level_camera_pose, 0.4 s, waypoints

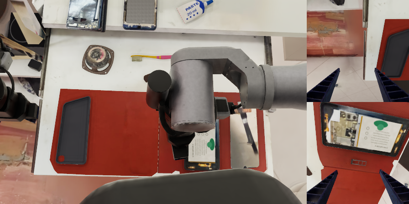R 43 785 151, 1 100 0, 16 -1 -99, 93. L -310 756 167, 0 100 0, 100 0 -3, 78. Camera 833, 0 96 26, 100 0 0
R511696288501600500516499401093 L423689292500600500600500497078

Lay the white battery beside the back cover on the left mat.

R529696280500600500497500400093 L423689292500600500600500497079
